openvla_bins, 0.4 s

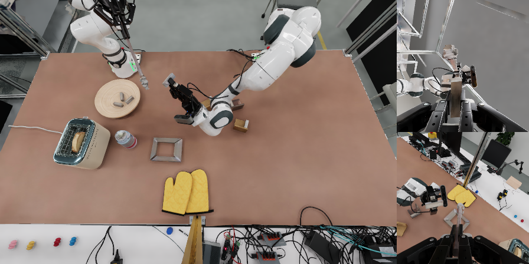R -247 -330 530, 25 88 41, -77 43 -47, 8. L -116 -207 639, -59 -58 -57, 63 12 -77, 17. Camera 931, -1 -35 -94

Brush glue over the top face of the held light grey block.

141 119 134 125 126 126 0 128 128 128 128 128 128 1
